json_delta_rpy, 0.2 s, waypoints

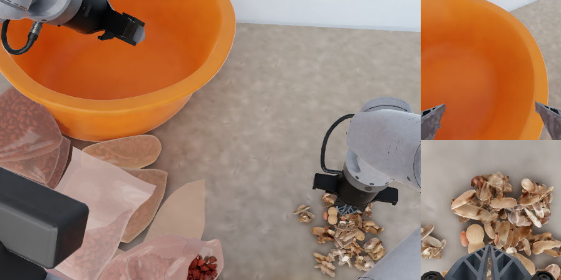R 456 -235 34, 0 0 -100, 20 -98 0, 0. L 459 196 319, 58 -8 -81, -14 -99 0, 83. Camera 1 -166 856, 51 23 -83, 41 -91 0

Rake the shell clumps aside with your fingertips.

{"right": {"position": {"x": -1.3, "y": -1.5, "z": -9.5}, "rotation": {"roll": -0.1, "pitch": 0.0, "yaw": 0.1}}}
